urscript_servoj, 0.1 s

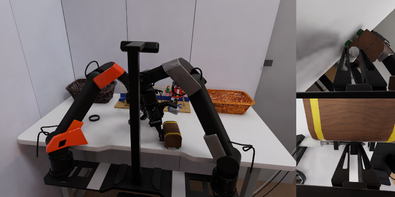R joints 68 121 -96 78 -10 152, 133 -74 53, 5 -28 -96, -99 -14 -2, 12. L joints -43 129 -88 31 -51 -49, 230 -62 34, -41 -70 -58, 16 -68 71, 15. Camera -556 -117 520, 90 13 -41, 14 -99 1
servoj([1.1911, 2.1056, -1.6672, 1.3548, -0.1800, 2.6467]) # right
rq_move(222) # right
servoj([-0.7573, 2.2516, -1.5412, 0.5345, -0.8838, -0.8485]) # left
rq_move(215) # left

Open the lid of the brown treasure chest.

servoj([1.1983, 2.1064, -1.6680, 1.3619, -0.1815, 2.6477]) # right
rq_move(255) # right
servoj([-0.7018, 2.3246, -1.6985, 0.6656, -0.8999, -0.7906]) # left
rq_move(255) # left
